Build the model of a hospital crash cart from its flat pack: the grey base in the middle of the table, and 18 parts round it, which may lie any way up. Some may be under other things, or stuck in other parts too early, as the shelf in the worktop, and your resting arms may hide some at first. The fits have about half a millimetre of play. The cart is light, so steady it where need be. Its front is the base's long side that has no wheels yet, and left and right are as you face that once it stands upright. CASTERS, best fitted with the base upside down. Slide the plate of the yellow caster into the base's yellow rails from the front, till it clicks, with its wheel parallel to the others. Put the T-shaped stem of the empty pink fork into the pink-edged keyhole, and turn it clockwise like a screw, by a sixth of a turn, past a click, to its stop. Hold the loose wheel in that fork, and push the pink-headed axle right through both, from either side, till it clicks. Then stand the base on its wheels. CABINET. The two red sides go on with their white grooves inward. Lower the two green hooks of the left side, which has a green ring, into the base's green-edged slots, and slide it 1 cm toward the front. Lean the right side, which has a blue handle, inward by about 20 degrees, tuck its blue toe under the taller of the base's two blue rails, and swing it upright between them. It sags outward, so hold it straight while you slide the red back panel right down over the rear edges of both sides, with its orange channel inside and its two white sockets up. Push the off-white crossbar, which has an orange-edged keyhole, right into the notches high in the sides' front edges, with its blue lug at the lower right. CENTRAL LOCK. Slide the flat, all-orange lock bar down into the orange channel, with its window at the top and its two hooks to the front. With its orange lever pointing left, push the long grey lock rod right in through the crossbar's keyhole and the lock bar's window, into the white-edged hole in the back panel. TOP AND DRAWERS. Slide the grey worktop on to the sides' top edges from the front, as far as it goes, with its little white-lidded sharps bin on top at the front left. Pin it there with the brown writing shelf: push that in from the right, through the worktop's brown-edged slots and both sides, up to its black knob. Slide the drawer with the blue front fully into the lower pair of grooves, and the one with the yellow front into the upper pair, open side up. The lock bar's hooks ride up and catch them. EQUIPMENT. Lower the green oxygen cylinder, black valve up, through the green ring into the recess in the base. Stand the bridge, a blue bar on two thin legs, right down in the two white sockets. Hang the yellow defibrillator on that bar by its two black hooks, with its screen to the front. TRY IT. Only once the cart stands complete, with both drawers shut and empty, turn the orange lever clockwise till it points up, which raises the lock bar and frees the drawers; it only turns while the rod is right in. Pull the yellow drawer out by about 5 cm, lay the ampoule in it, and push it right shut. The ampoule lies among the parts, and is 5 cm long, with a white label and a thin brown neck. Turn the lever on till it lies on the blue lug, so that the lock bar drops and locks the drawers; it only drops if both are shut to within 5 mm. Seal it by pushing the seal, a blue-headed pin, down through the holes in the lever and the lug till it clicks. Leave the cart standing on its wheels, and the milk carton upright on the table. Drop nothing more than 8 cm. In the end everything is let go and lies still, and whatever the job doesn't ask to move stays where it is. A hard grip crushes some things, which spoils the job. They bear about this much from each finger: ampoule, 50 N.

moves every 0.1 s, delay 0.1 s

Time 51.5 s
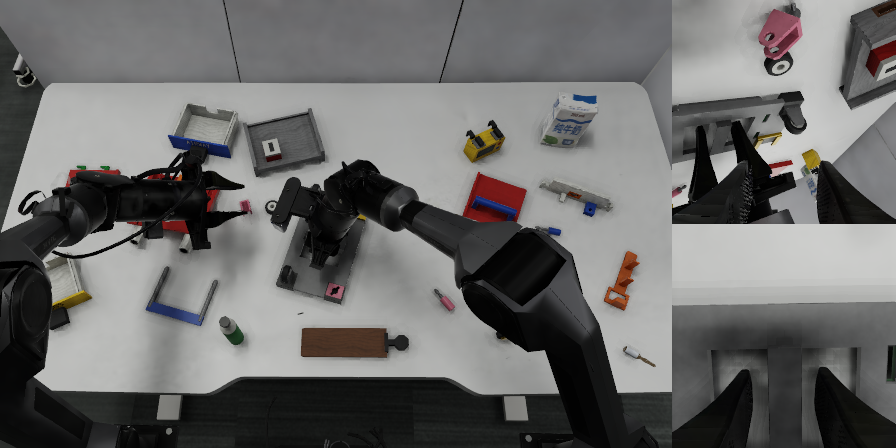C564 R491707342476597508529500596033 L461682349567565535489462592034

hold
R502491499
R505482499
R513474500499504500500
R520469501498507500500
R529475504496513500500
R535484506494517500500
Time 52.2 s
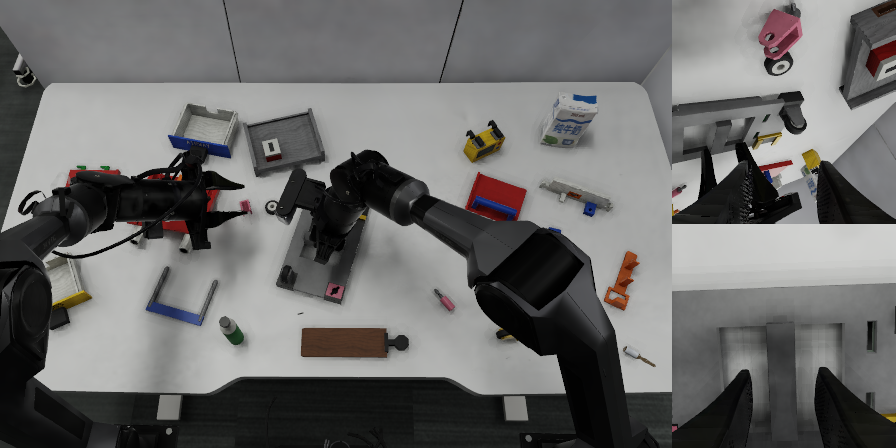C564 R493701341476597507530500595033 L461682349567565535489462592034

R539492506493521500507
R541495506492523500507
R540495504492524501507
R539494503492524501500
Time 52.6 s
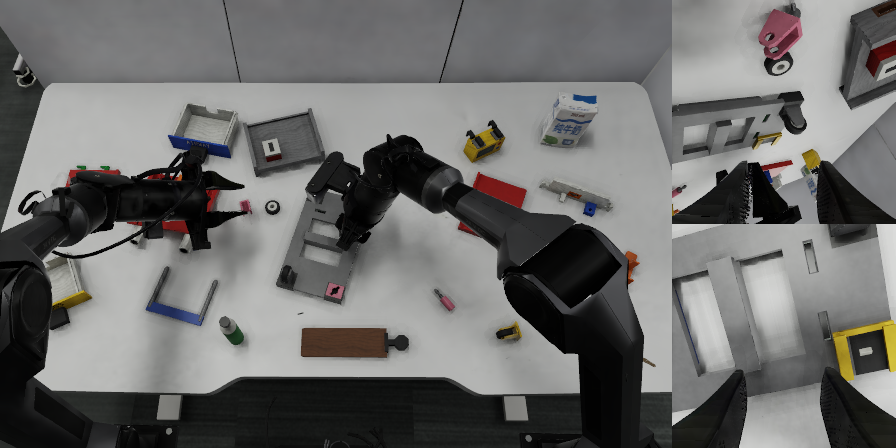C564 R507697344478597506552506585040 L461682349567565535489462592034

R539494500492524501500
R538495499492524501500
R538495498492524501500
R537495497492524501500
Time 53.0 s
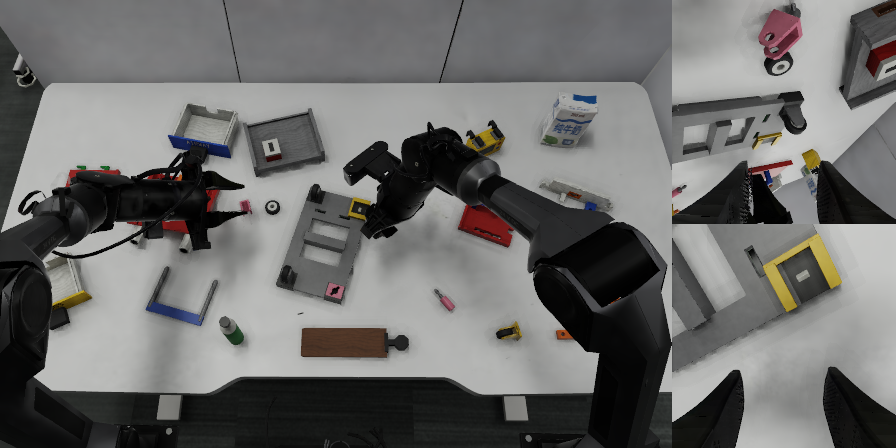C564 R519696345480598503572513569043 L461682349567565535489462592034

R536495495492524501500
R536495493492524501500
R535496492492524501500
R534496491492524502500
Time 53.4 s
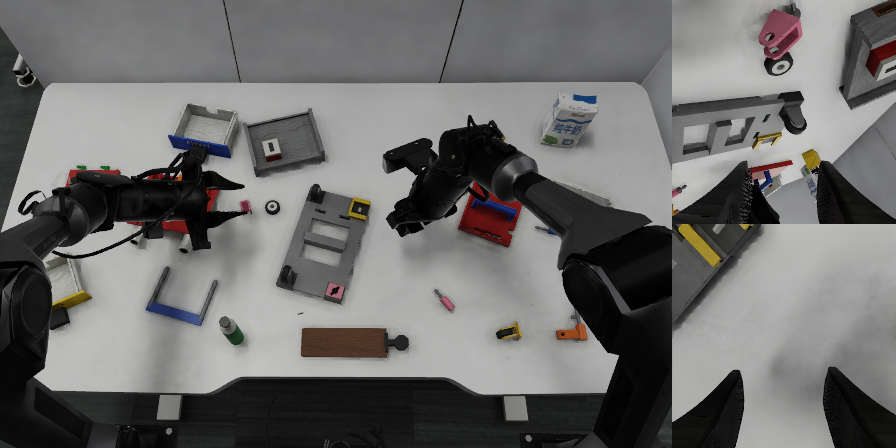C564 R530695344480598501585517550043 L461682349567565535489462592034

R533496490492524502500
R532496489492524501500
R531496487492524501500
R531496486492524501500
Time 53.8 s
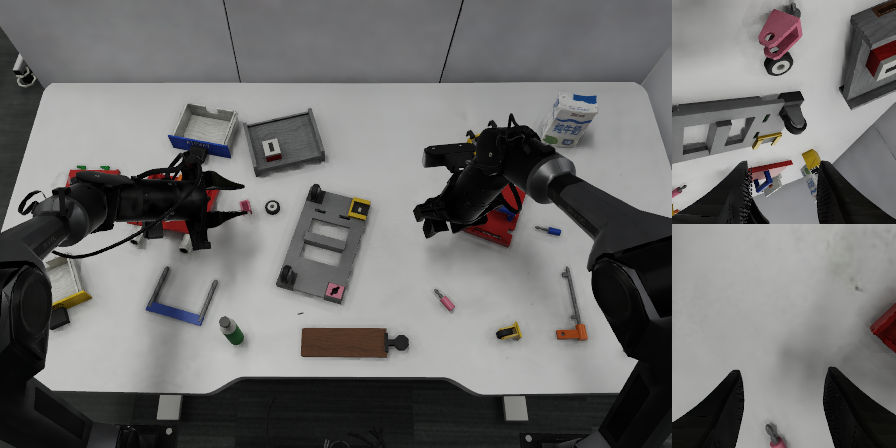C564 R542694341479598498595521521043 L461682349567565535489462592034

R530496485492524502500
R529496484492524502500
R527496483492523501500
R526497482492523501500
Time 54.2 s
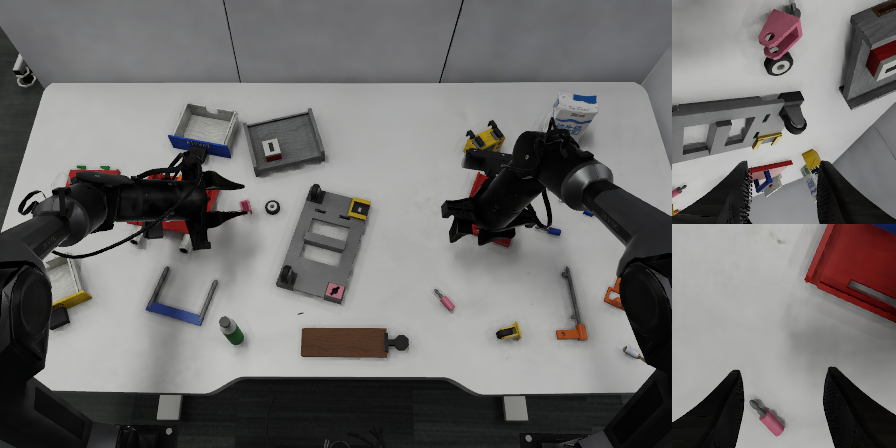C564 R552693336478597495597522494043 L461682349567565535489462592034

R524497481492524501500
R524497480492524502500
R522497479492524502500
R521497479492524502500
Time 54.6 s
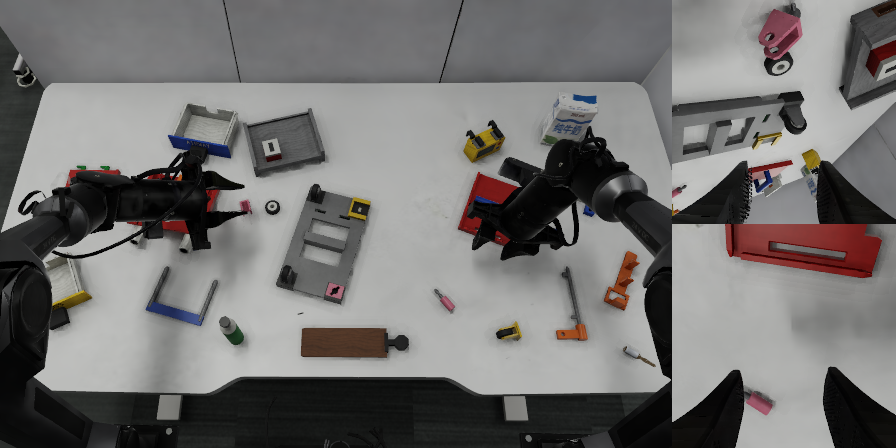C564 R560692331476597493592521468043 L461682349567565535489462592034

R520498478492524502500
R519498478492524502500
R517498477492524502500
R516497477491524502500
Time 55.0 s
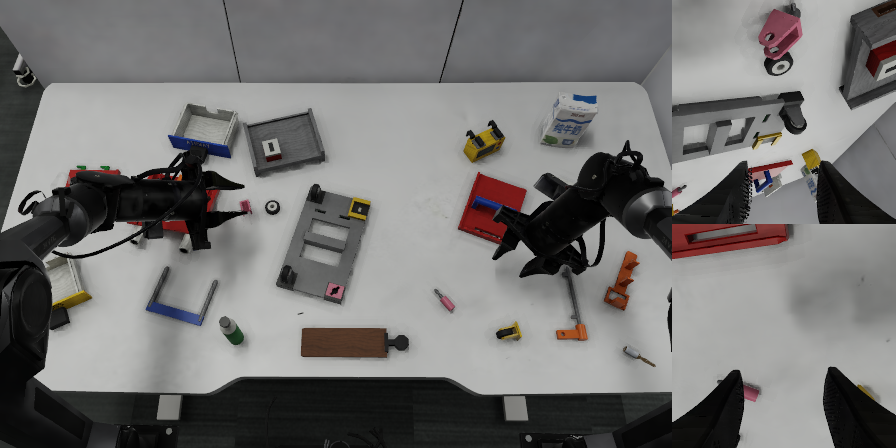C564 R566691325473596492583519447043 L461682349567565535489462592034

R514498476491524502500
R513498476491524502500
R512498476491524502500
R511498476491524502500
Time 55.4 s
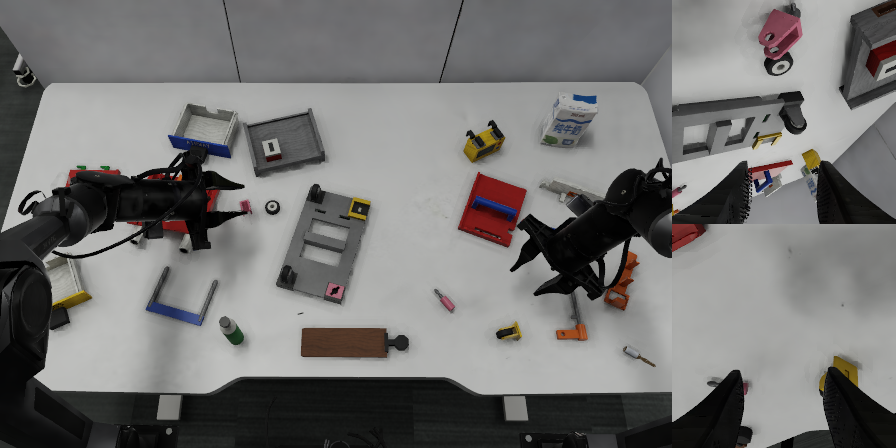C564 R572691318469595491564514424043 L461682349567565535489462592034

R509499475492524503500
R508499475492524503500
R506499475491524503500
R505499476491524503500
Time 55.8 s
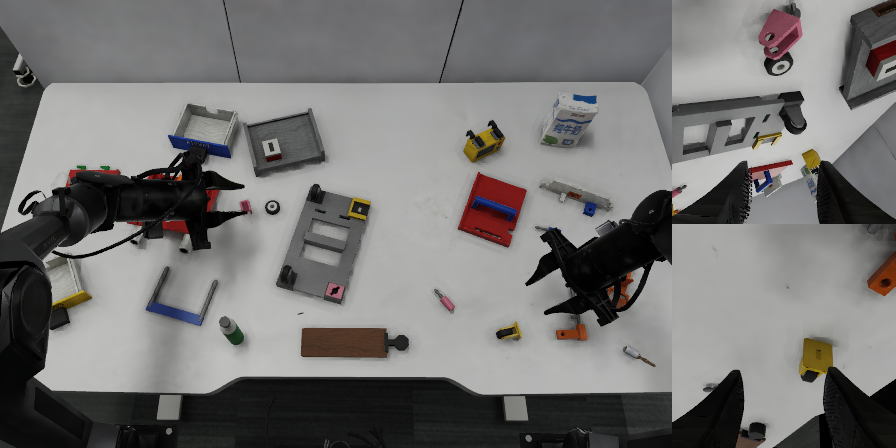C564 R575690311466594492545509411043 L461682349567565535489462592034

R500505481493518502500
R496509486495512502500
R494511491497507502500
R496511495499506501500
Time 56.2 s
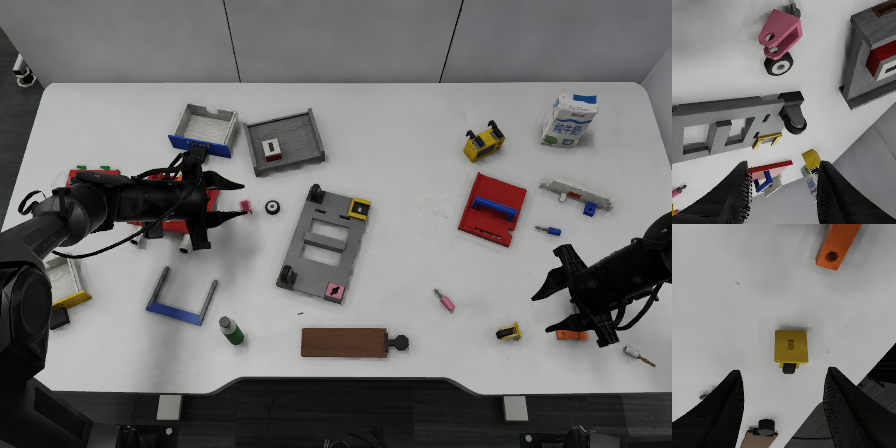C564 R576691305462592491525501403043 L461682349567565535489462592034

R496511497499505500500
R497511496499504500500
R496511496499504500500
R495511496498504501500
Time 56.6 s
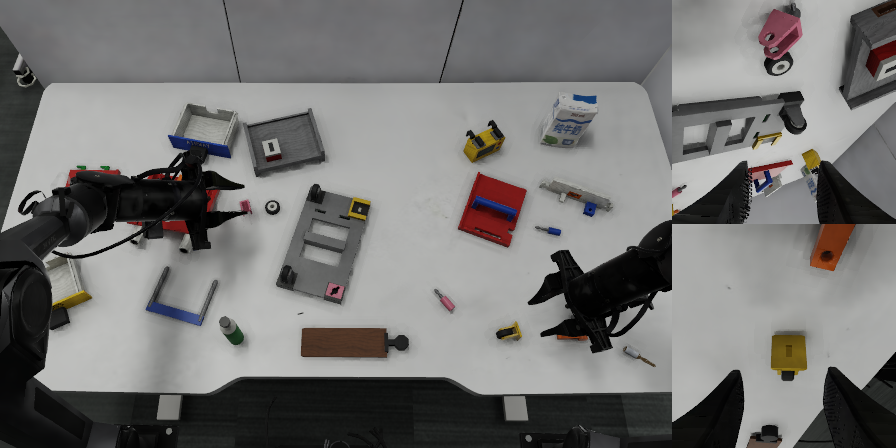C564 R575694304462592493522501402043 L461682349567565535489462592034

R496509497498503501500
R497506497
R497504498
R497504498
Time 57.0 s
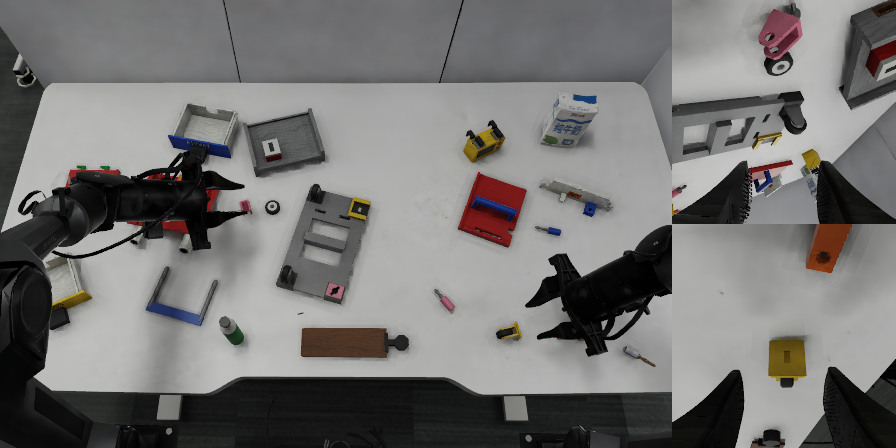C564 R575696303461592493520501402043 L461682349567565535489462592034

R498504498
R498504498
R498502498
R499501499
hold
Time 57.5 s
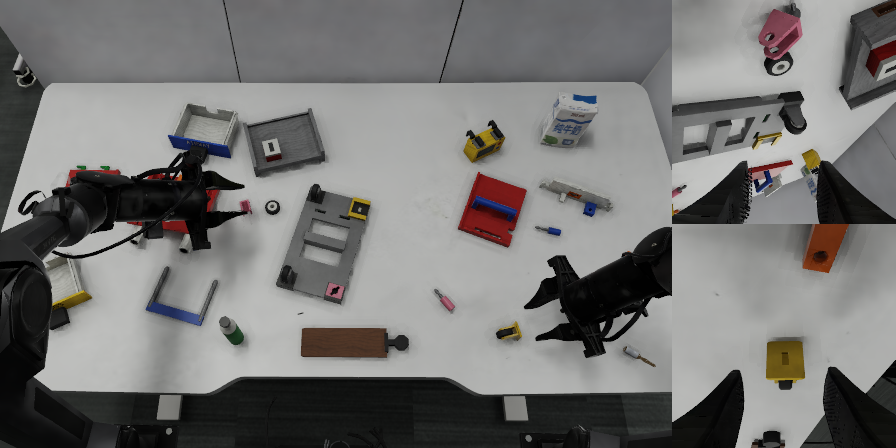C564 R574696303461592492519500402043 L461682349567565535489462592034

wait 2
R497508499
R494514498
R493516498
R495511500
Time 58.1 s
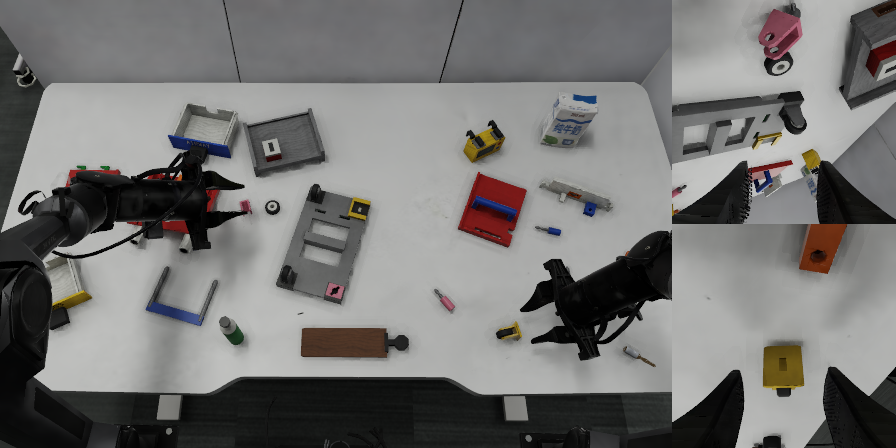C564 R573699302461592492517499402043 L461682349567565535489462592034

R496509501502500500500
R497508500
R497509500
R497508500
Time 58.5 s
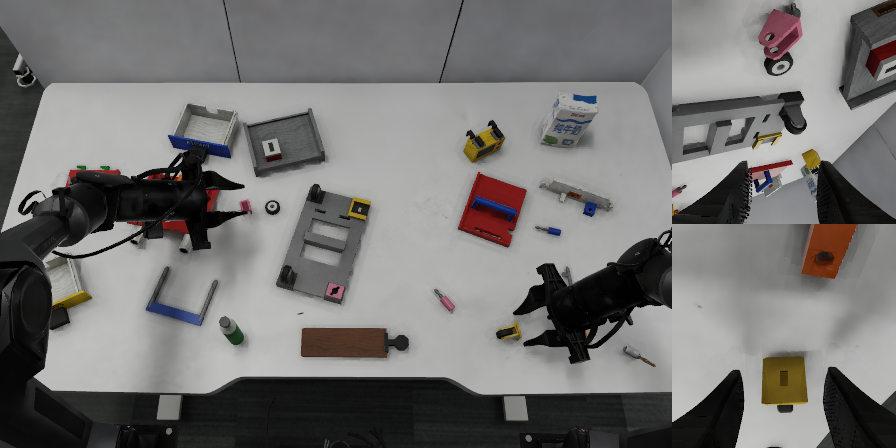C564 R572702302461592493516500401043 L461682349567565535489462592034

R496508500
R496508499
R497507500
R499504500
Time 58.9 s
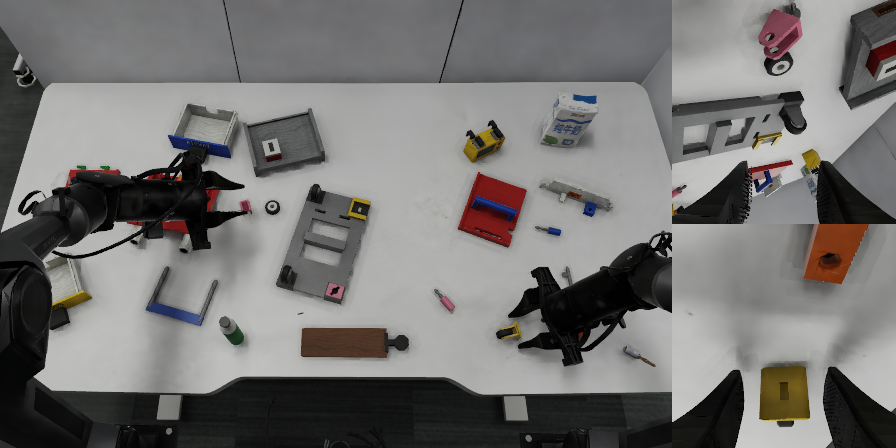C564 R570705302461592493516500401043 L461682349567565535489462592034

hold
hold
hold
R500500500500499500460
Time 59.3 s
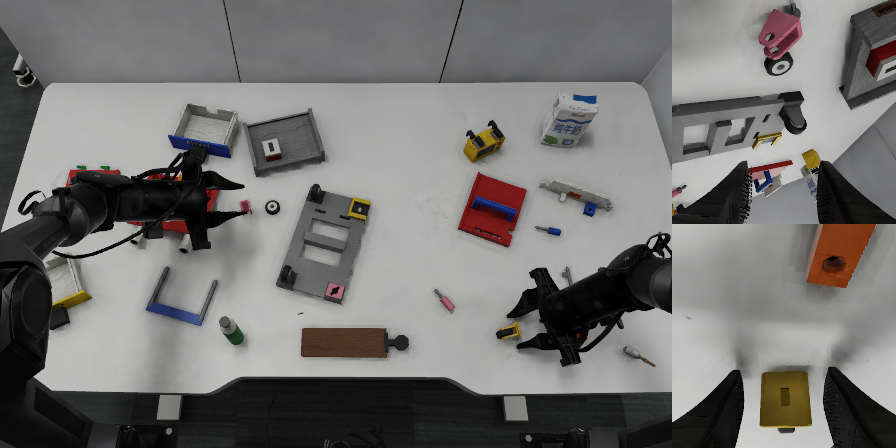C564 R570706302461592494516500401043 L461682349567565535489462592034

R500500500500499500460
R500500500500500500472
R500500500500500500476
R500500500500500500476
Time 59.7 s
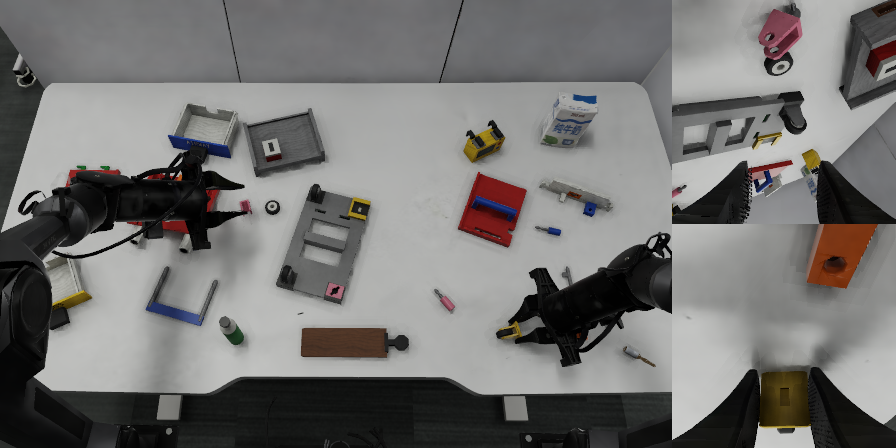C564 R570706302461592493517500401025 L461682349567565535489462592034

R500500500500500500476
R500491501 L513501492495502496500
R499483501 L525501483489503491500
R496475505500500501490 L533501476484504488500
R492469511501500502490 L537502472481506486500
R484473520502500503490 L535504471481505487500
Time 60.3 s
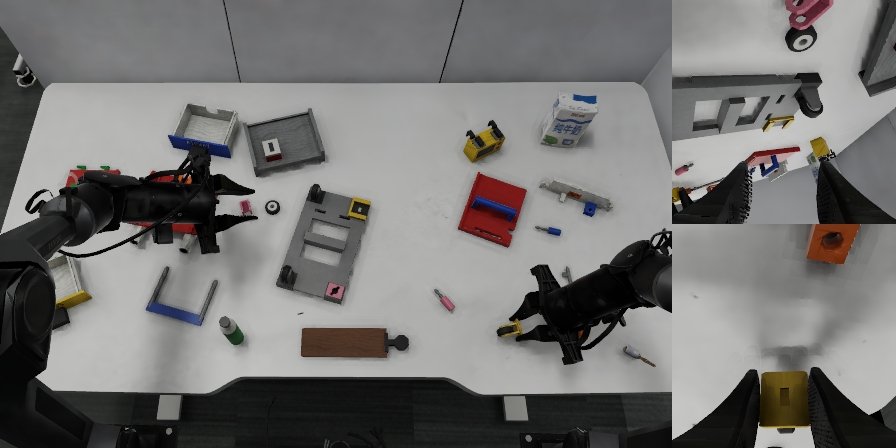C564 R569702303460591493516500401025 L467681345573563528488471595034

R476479527502501505490 L532504472481505489500
R478485526502502505490 L525503478485504491500
R474489527502502506490 L527508483487503493500
R469492527501502507490 L530513487490502495500
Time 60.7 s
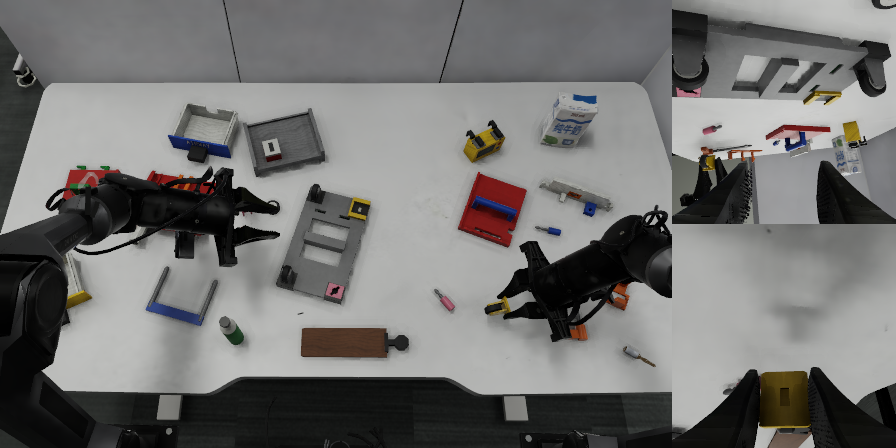C564 R563696310457590496517504401025 L476681338580558515491488599034

R465493529501502507490 L534516489491502495500
R473494523500503506490 L526513493493501496500
R472494522500503506490 L514509496495500498500
R469495523501503506490 L506506499497499499500
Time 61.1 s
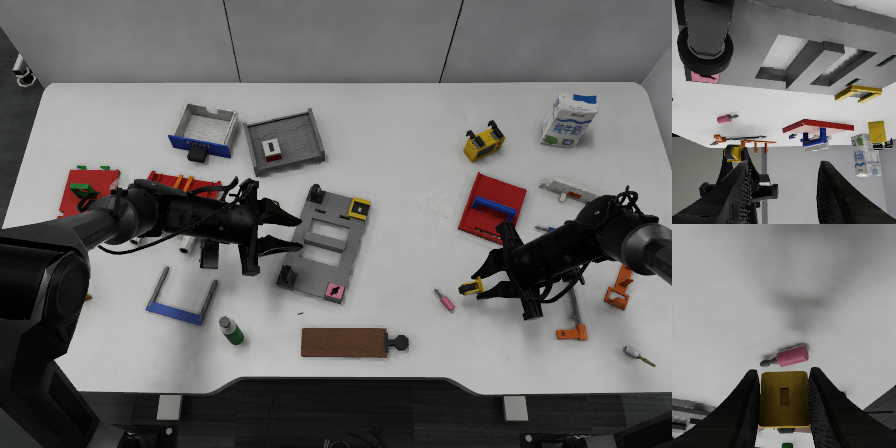C564 R554695317451587496516505401025 L484684335583556508493496600034

R463494526501503507490 L503505500
R472495522501503506490 L503505500
R470494521501503506490 L503505500
R466494520501503506490 L503505500
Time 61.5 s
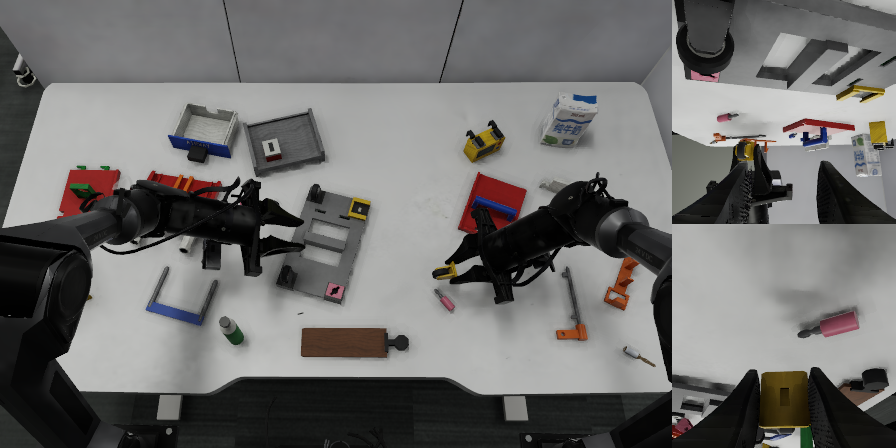C564 R544695324445584497514506401025 L485684335583555508493497600034

R460494522500503507490 L502503500
R469494518500503505490 L501502500
R468494516500503506490
R465494515500503506490
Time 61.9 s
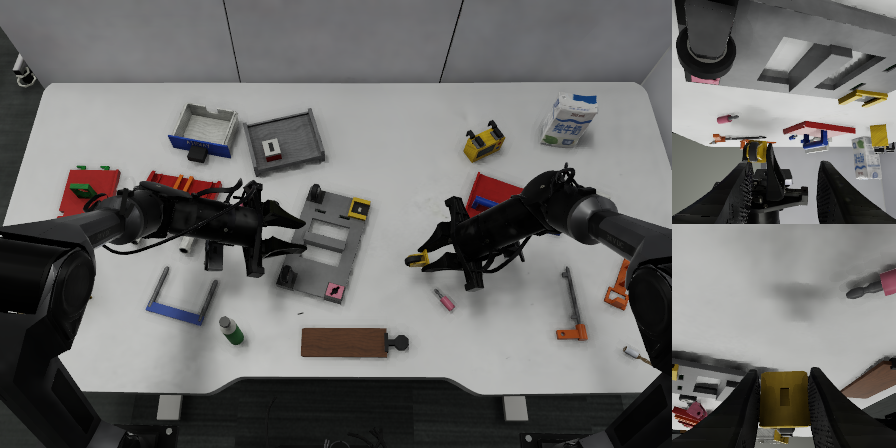C564 R533694328440580497512506401025 L485685335583555507493498600034

R458494517500503507490
R467494514500502506490
R466494512499502506490
R463494510498502507490
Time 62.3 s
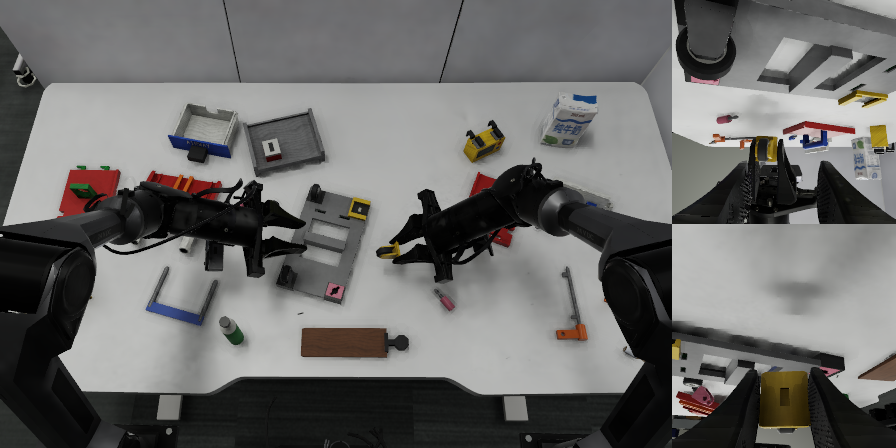C564 R522694331436577497511506401025 L485685335583555507493498600034

R459494510498503507490
R466493508499502506490
R470493507499502505490
R474494506499502505490
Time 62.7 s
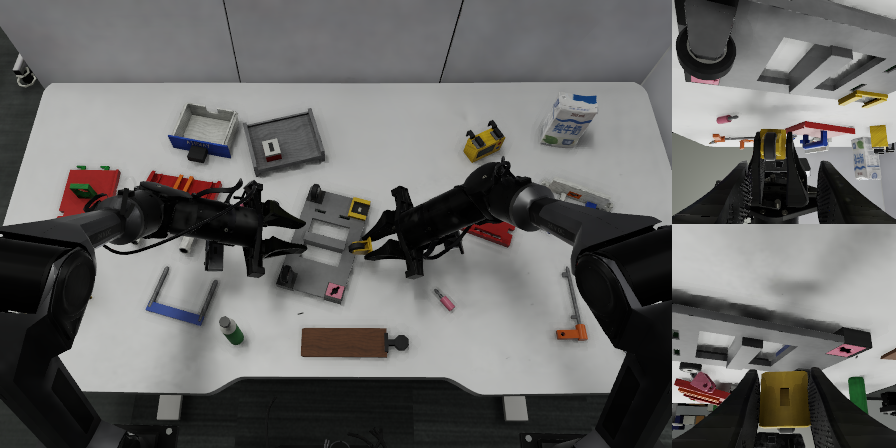C564 R510694333431572495510503401025 L485685335583555507492498600034

R476494506499502504490
R479494505499502504490
R482493505499502504490
R485493505500502503490
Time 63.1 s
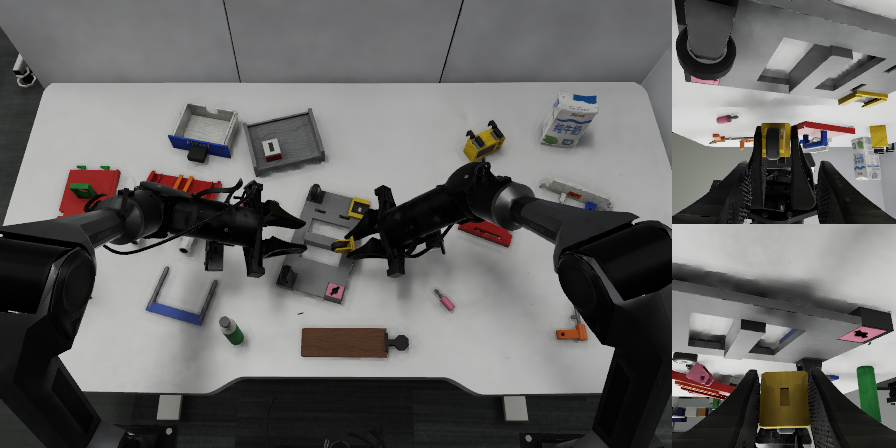C564 R504694334429570495510502400025 L485685335583555507492498600034

R487494505500502503490
R488494505500502503490
R488494505500502503490
R488493505
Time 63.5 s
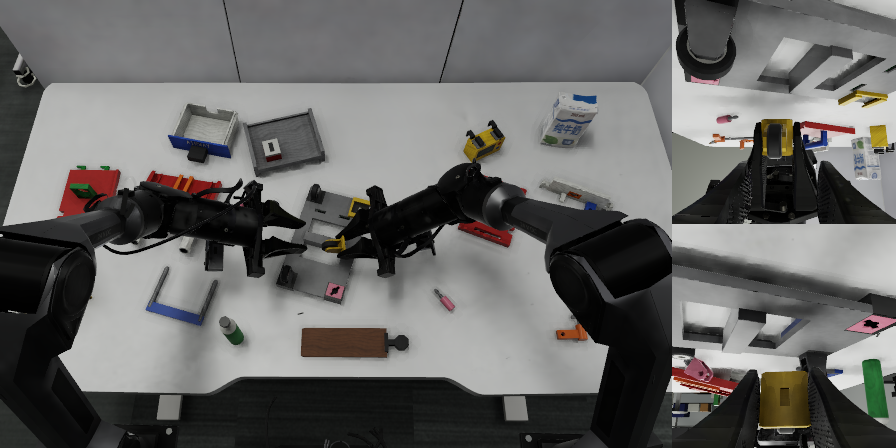C564 R500695334427568494509501400025 L485685335583555507492498600034

R491493505
R494494504
R496494504
R497494505
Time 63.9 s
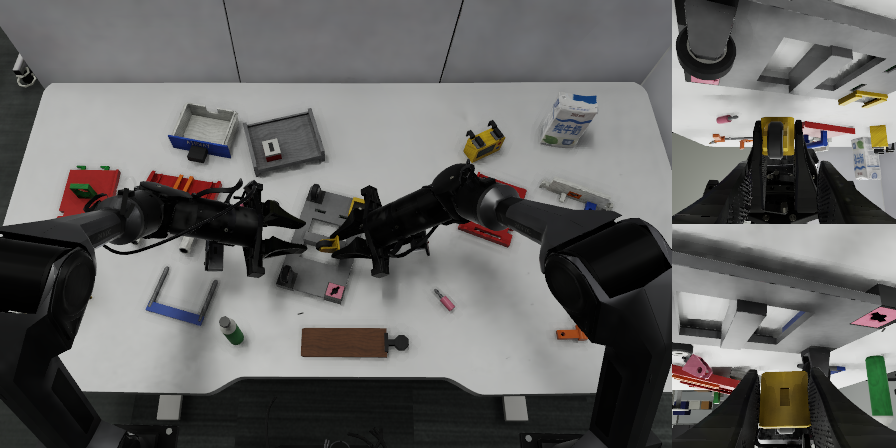C564 R498694334427568495508501400025 L485685335583555507492498600034

R497494504
R497494504
R498495504
R499496503
R499497502
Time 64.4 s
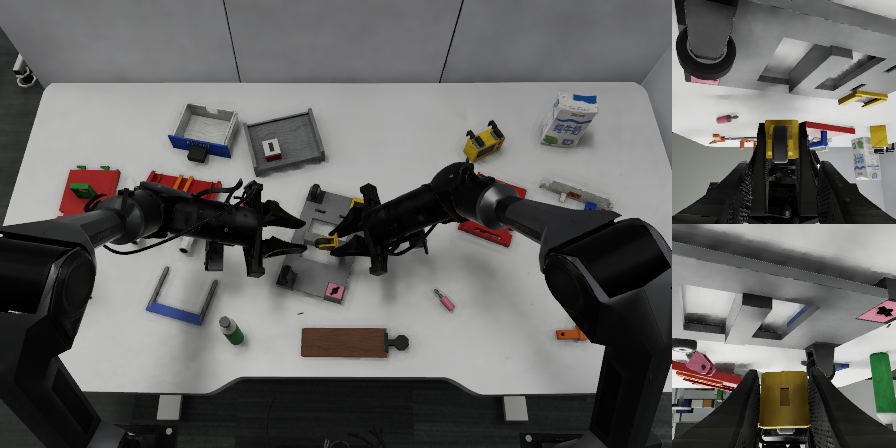C564 R497694335426567495507501400025 L485685335583555507492498600034

hold
hold
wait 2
L507504500
L512508501
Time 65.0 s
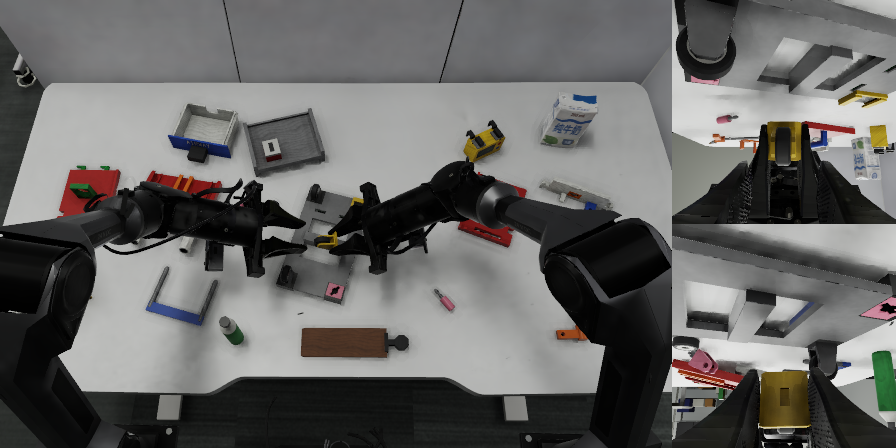C564 R497693335426567496507502400025 L485686335583555507492498600034

L515510502
L510507502
L509505503
L508504503
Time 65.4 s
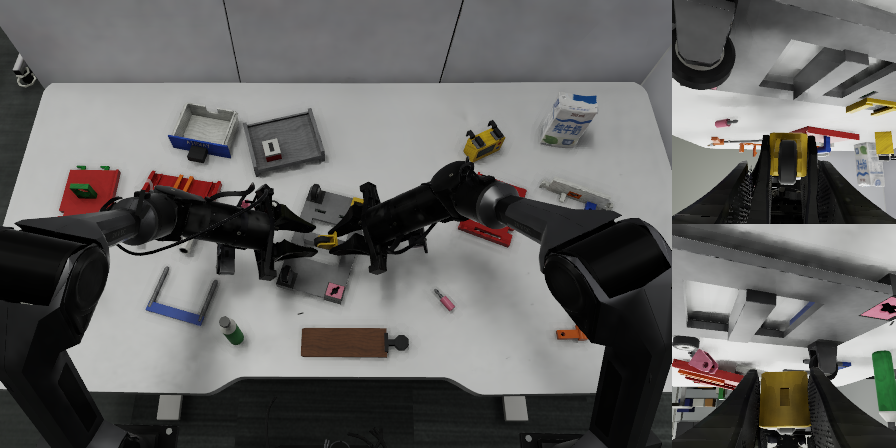C564 R497693335426567496507502400025 L489688334583555507492500600034

L508505502
L508505502
L508505502
L508504502
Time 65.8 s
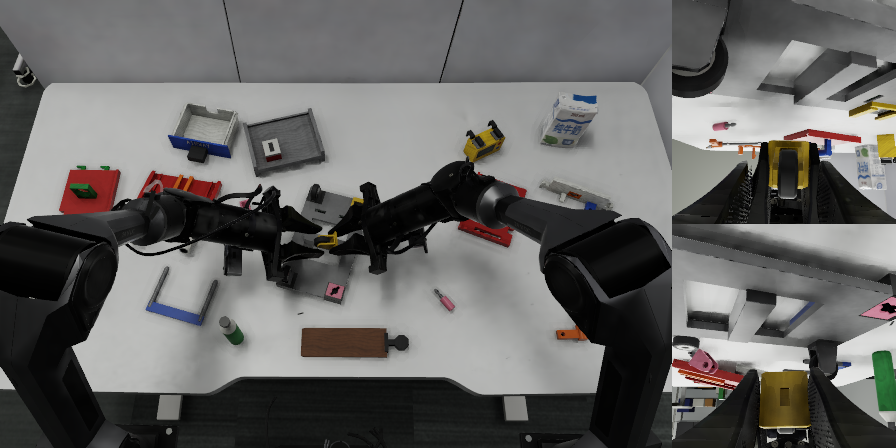C564 R497693335426567496507502400025 L492690334583555507492500600034

L506503502
L504502502
L502500502
hold
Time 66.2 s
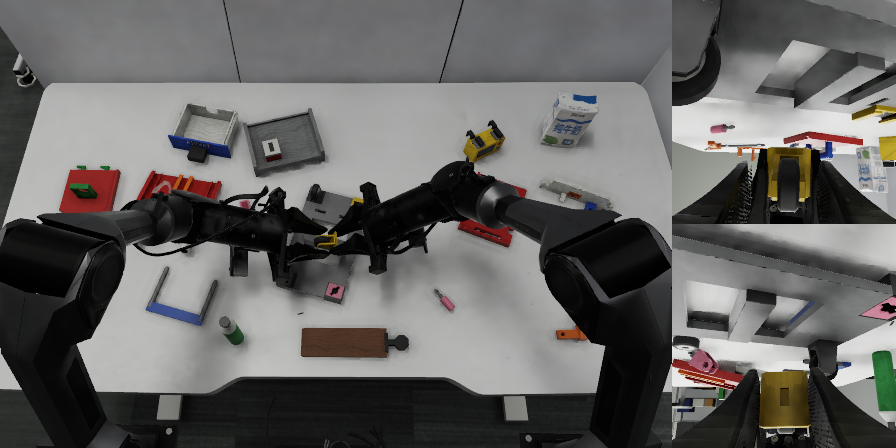C564 R497693335426567496507502400025 L494691335583555507492500600034

hold
hold
L500500501502500501466
L500500501501500501466
L500500500501500500480
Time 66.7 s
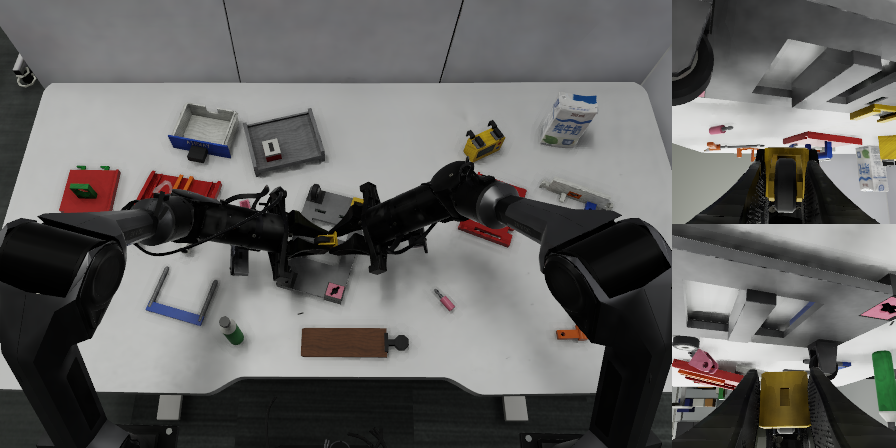C564 R497693335426567496507502400025 L494691335583556507492499600018

L500500500500500500485
L500500500500500500485
L500500500500500500485
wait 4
R500500499500499500520
R500500500500499500520
R500500499500500500517
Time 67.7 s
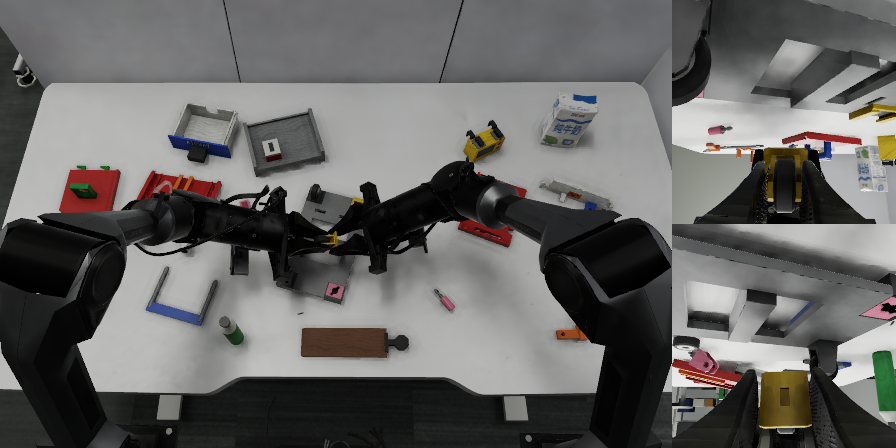C564 R497693335426567496507502400034 L494691335583556507492498600016

hold
R501501498
R501502498
R501502498
R510493500
R520485502
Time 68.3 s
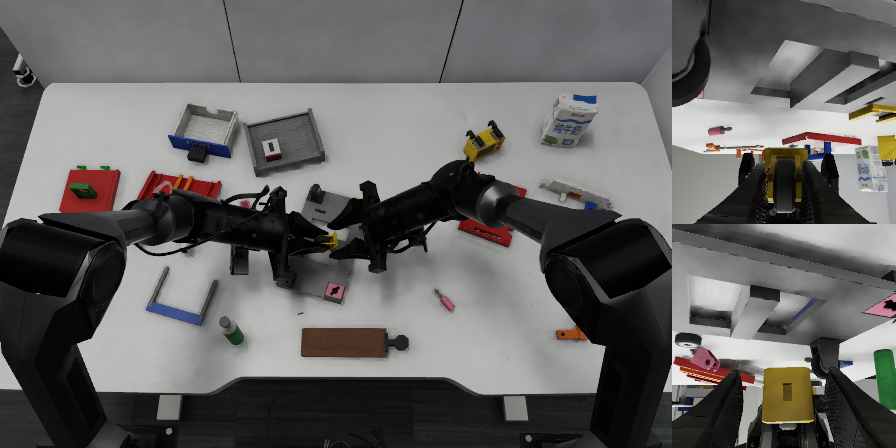C564 R497693336426567496507502400044 L494691335583556508492498600016

R530483501502499497500
R538486501504498494500
R538499498508496489509
R536509496511494486509
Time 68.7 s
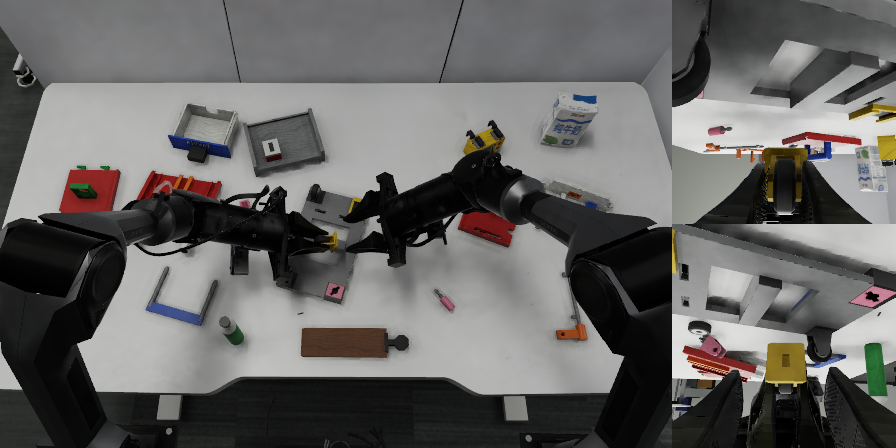C564 R505687336428569497509505401046 L494691335583556508492498600016

R532517496514492484512
R531519500517492483509
R530518503519491483511
R529516504519490484508
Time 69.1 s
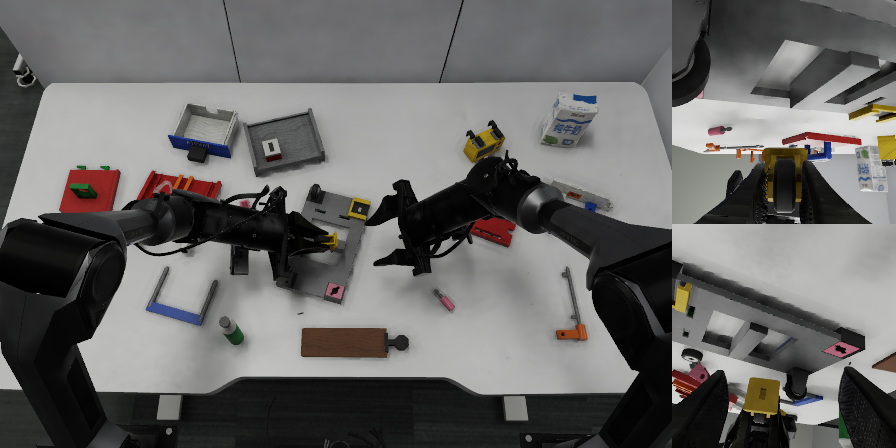C564 R515690333440580502519516403061 L494691335583556508492498600016

R528513505519489484510
R527511505520489484507
R525509506520488485506
R525507507520487485500
